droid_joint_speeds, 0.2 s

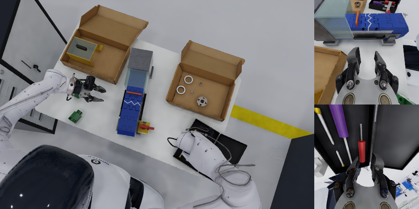R joints 17 -43 -59 -110 46 57 24, 329 -363 73, 4 -36 -93, -17 -92 35, 32. L joints 63 -35 -41 -78 65 -56 15, 417 190 108, 17 -90 -41, -98 -19 0, 41. Camera 174 -186 1321, 24 9 -97, 36 -93 1

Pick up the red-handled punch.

[-0.03, 0.00, 0.01, 0.02, 0.00, -0.02, -0.01, 0.71, 0.00, 0.00, 0.00, 0.00, 0.00, 0.00, 0.00, 0.63]
